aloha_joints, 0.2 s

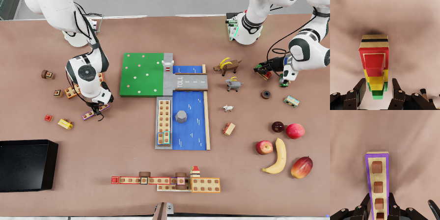R joints 53 25 -31 -134 -8 158 -87, 496 -370 16, 13 -22 -97, 86 52 0, 31. L joints -36 9 54 -156 -28 127 2, 237 569 30, -39 -40 -83, 68 -73 4, 48. Camera 855 34 1047, -33 -1 -94, 0 100 -2
[-0.622, 0.162, 0.940, -2.727, -0.481, 2.208, 0.028, 0.54, 0.931, 0.442, -0.536, -2.346, -0.145, 2.760, -1.516, 0.35]

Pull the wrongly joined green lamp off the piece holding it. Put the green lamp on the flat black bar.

[-0.622, 0.162, 0.941, -2.727, -0.473, 2.208, 0.027, 0.53, 0.931, 0.442, -0.536, -2.346, -0.145, 2.760, -1.516, 0.52]
